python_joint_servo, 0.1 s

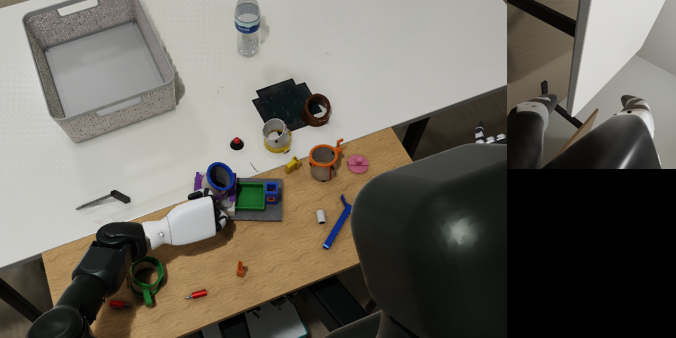R joints 8 -32 -17 -16 -100 4 12, 380 -517 117, 78 -42 -46, 57 19 80, 62, tips -19 31 218, -12 107 212, -21 60 145, -42 70 137, -64 81 133. L joints -57 43 -78 24 97 -4 58, 456 88 69, 35 -52 -78, -40 -84 38, 16, tips 24 99 183, 18 138 181, 26 99 132, 45 106 120, 66 117 112. Camera -4 184 1107, 44 -18 -88, -38 -93 0
right.servo_j([0.139, -0.557, -0.297, -0.285, -1.750, 0.072, 0.212])
right.gripper.move(0.062)
right.move_thumb(-0.019, 0.031, 0.218)
right.move_index(-0.012, 0.107, 0.212)
right.move_middle(-0.021, 0.060, 0.145)
right.move_ring(-0.042, 0.070, 0.137)
right.move_little(-0.064, 0.081, 0.133)
left.servo_j([-0.998, 0.753, -1.359, 0.421, 1.692, -0.067, 1.006])
left.gripper.move(0.016)
left.move_thumb(0.024, 0.099, 0.183)
left.move_index(0.018, 0.138, 0.181)
left.move_middle(0.026, 0.099, 0.132)
left.move_ring(0.045, 0.106, 0.120)
left.move_little(0.066, 0.117, 0.112)

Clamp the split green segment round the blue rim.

right.servo_j([0.138, -0.556, -0.298, -0.336, -1.714, 0.053, 0.269])
right.gripper.move(0.081)
right.move_thumb(-0.018, 0.028, 0.218)
right.move_index(-0.012, 0.109, 0.212)
left.servo_j([-0.989, 0.756, -1.363, 0.418, 1.695, -0.066, 1.009])
left.gripper.move(0.025)
left.move_thumb(0.024, 0.100, 0.183)
left.move_index(0.018, 0.137, 0.181)
